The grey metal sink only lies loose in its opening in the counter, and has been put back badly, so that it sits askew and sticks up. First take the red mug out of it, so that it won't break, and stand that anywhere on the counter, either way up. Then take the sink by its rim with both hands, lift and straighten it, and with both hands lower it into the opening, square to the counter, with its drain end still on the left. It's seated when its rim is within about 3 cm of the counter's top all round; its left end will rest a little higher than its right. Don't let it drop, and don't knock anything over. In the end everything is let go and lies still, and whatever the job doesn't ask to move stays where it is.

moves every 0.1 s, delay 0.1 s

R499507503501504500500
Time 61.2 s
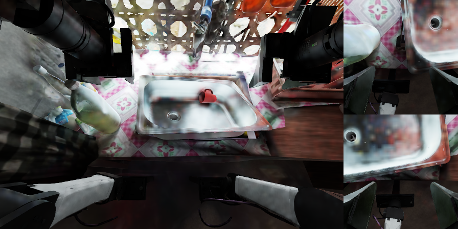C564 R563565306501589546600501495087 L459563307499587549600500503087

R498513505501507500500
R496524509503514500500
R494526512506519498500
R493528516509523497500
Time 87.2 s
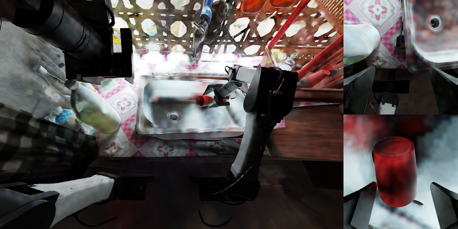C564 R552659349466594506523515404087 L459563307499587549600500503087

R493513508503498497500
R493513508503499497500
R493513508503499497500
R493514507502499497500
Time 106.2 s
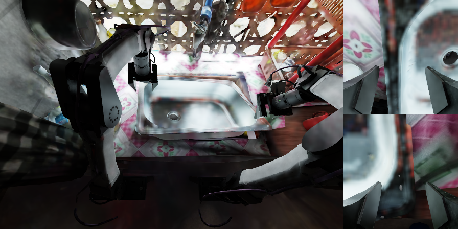C564 R606630311500597525600499503071 L463621342485598514599514510073

R501515508501501497500 L489520499497501504500
R501517506500502497500 L489521498497501505500
R500513505500502497500 L489518498497501505500
R501510505500502497500 L489518497496501505500
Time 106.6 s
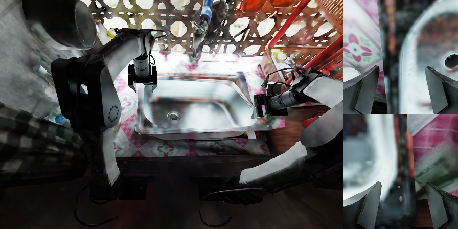C564 R606635312500597525600499503071 L463623342485598515599514510073

R501509505500501497500 L489517497496500504500
R501510505500501497500 L488518496496500505500
R501510504500501497500 L488520495495500505500
R500509504500501497500 L488519495495501505500
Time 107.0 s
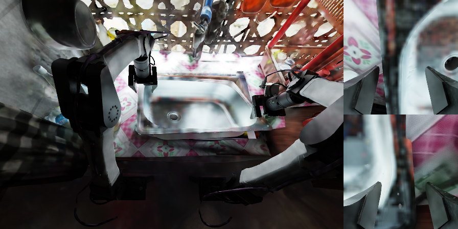C564 R606637313500597525600499503071 L463624343485598516599514510073

R500506503 L489517496495501505500
R500506503 L489515495495500505500
R500506502 L489514495495500504500
R500506502 L489513495496500504500
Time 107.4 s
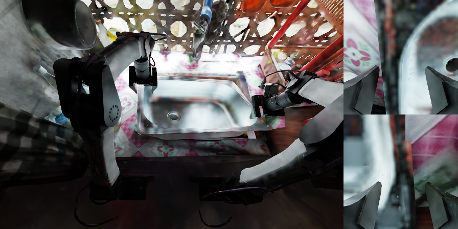C564 R606637313501597525600498502071 L462626343485598516599514509073

R500506502 L489513495496500504500
R500506502 L490513494495501504500
R500506502 L490511494495501504500
R500506502 L490511494495501505500
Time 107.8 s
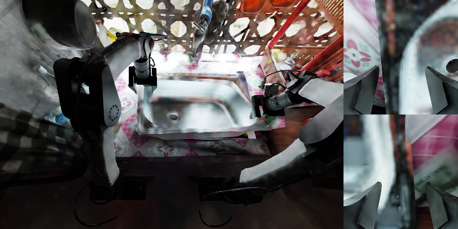C564 R606637313501597525600498502071 L462626343485598516599514510073

R500506502 L491511494495500504500
R500505502 L491511494496500504500
R500505501 L491511494496500504500
R500505501 L491511494496500504500
